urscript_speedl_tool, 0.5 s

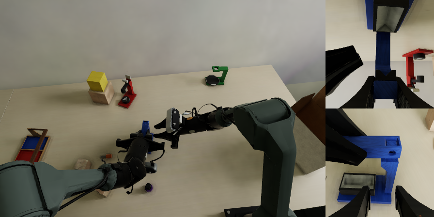R -21 658 346, -87 48 7, 7 -2 100, 33. L -69 620 316, 6 58 81, -100 0 8, 22. Camera 723, 0 82 57, 100 0 0

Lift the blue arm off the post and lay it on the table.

speedl(in_tool([0.000, 0.000, 0.000, 0.00, 0.01, 0.00]), a=5) # right
rq_move(169) # right
speedl(in_tool([-0.016, 0.000, -0.011, 0.00, 0.00, 0.00]), a=5) # left
rq_move(235) # left
